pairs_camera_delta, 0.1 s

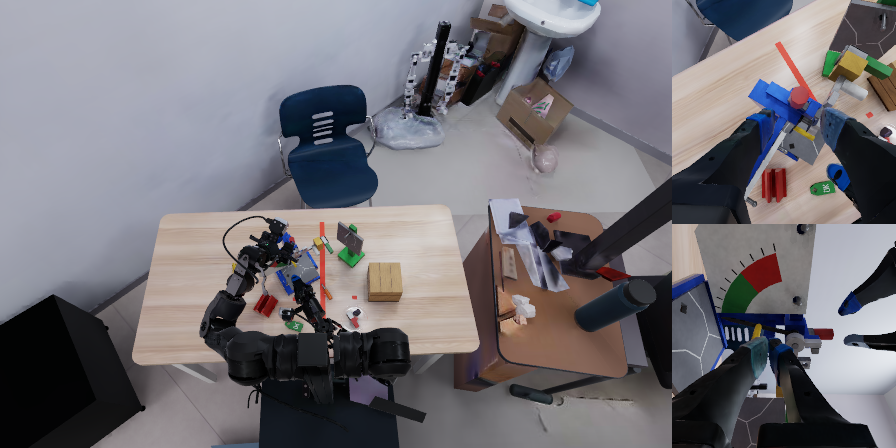R -136 171 1245, -50 -75 43, -1 -50 -87, 0. L -154 56 1204, 35 -18 92, 87 42 -25, 36. Camera 1368, 0 -50 -87

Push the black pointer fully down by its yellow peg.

R: position x=-2 y=+0 z=+0 rotation rx=-0.1 ry=+0.3 rz=-0.5 | L: grip=+1
